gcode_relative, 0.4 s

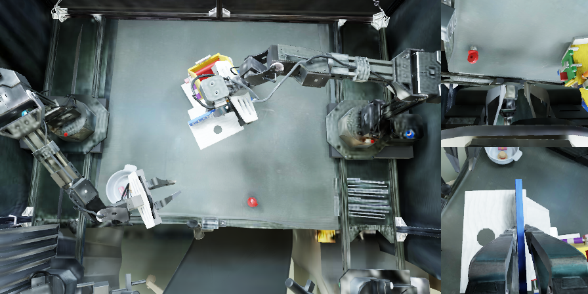R -41 12 330, -28 61 -74, 89 45 3, 7. L -216 111 176, 34 -70 -62, 91 41 3, 22. Camera -267 -11 1064, 19 0 -98, 2 -100 1

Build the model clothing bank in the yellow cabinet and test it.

T1 G91 G1 X70.1 Y-3.3 Z33.0 A0.9 B1.1 C1.5 S0.0
T2 G91 G1 X0.0 Y0.0 Z0.0 A0.0 B0.0 C0.0 S21.9
